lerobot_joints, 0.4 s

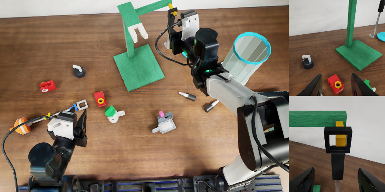R joints 13 99 56 30 -7 -1, 504 -114 229, 92 33 -22, 34 -94 1, 50. L joints -3 3 13 -21 12 3, 221 199 211, 94 -25 -22, -26 -97 0, 35. Camera -1 5 890, 36 0 -93, -4 -100 -1
{"right_j1.pos": 12.5, "right_j2.pos": 99.2, "right_j3.pos": 55.7, "right_j4.pos": 30.2, "right_j5.pos": -6.6, "right_j6.pos": -1.4, "right_grip.pos": 53, "left_j1.pos": -3.3, "left_j2.pos": 3.4, "left_j3.pos": 12.8, "left_j4.pos": -21.5, "left_j5.pos": 11.7, "left_j6.pos": 3.2, "left_grip.pos": 37}

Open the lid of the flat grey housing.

{"right_j1.pos": 12.0, "right_j2.pos": 99.3, "right_j3.pos": 54.9, "right_j4.pos": 30.6, "right_j5.pos": -7.2, "right_j6.pos": -1.6, "right_grip.pos": 53, "left_j1.pos": -12.0, "left_j2.pos": 5.8, "left_j3.pos": 11.9, "left_j4.pos": -23.7, "left_j5.pos": 20.2, "left_j6.pos": 7.7, "left_grip.pos": 36}
